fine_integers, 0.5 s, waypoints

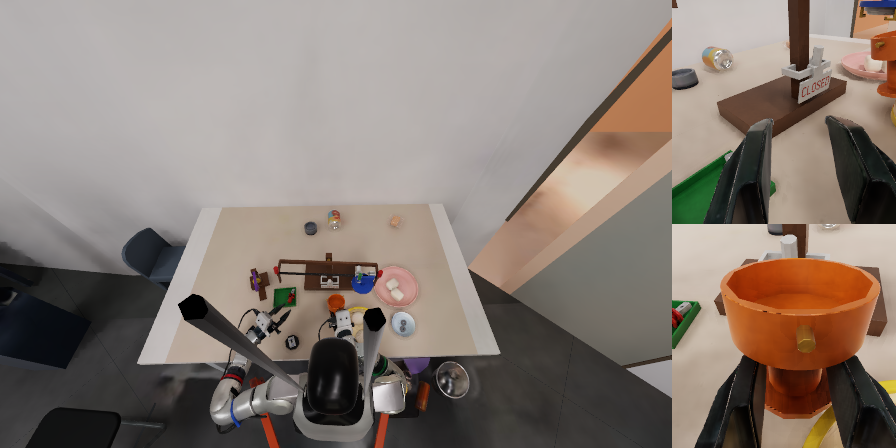R 283 6 106, 90 27 -33, 27 -96 -5, 32. L 272 198 127, 75 -66 -1, -66 -75 -5, 30. Camera -71 -6 1077, 63 2 -78, 3 -100 0
28322,569,10603,-23974,-2911,-16830,3184,27167,19824,12746,18157,-7296,18229,2999

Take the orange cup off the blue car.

30459,9842,8222,-22730,-4500,-16513,53,27180,19835,12723,18157,-7296,18229,3010
